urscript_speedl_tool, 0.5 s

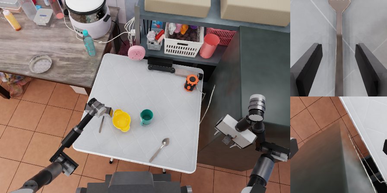R 400 986 255, -5 100 -4, -74 -1 68, 82. L -258 1270 489, 1 99 14, 98 1 -17, 30. Camera 1313, 1 90 44, 100 -2 0

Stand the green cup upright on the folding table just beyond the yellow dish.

speedl(in_tool([0.000, 0.000, 0.000, 0.00, 0.00, 0.00]), a=5) # right
rq_move(1) # right
speedl(in_tool([0.020, 0.199, -0.152, -0.02, 0.21, 0.35]), a=5) # left
rq_move(162) # left
